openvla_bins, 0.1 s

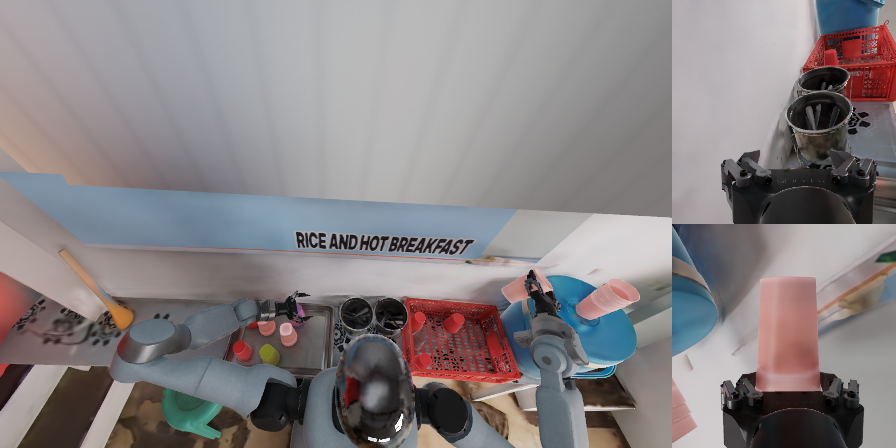R 683 186 850, 45 -50 73, -72 -69 -3, 77. L -107 358 1112, 80 10 60, 23 86 -45, 88. Camera 1312, 3 -65 -76

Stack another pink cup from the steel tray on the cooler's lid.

134 126 123 128 135 125 90 120 130 128 125 126 126 222
